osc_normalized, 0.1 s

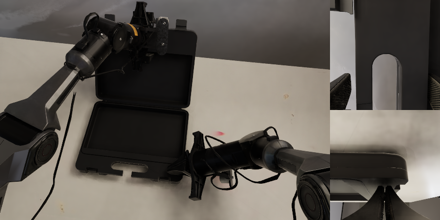R 310 -29 44, -1 76 -65, -100 -1 0, 0. L 615 66 181, 71 -27 -65, -67 1 -74, 77. Camera 13 -43 736, 56 7 -82, 12 -99 0

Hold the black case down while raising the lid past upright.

[0.000, 0.000, 0.000, 0.000, 0.000, 0.000, 1.00, 0.000, 0.000, 0.000, 0.000, 0.000, 0.000, -0.53]
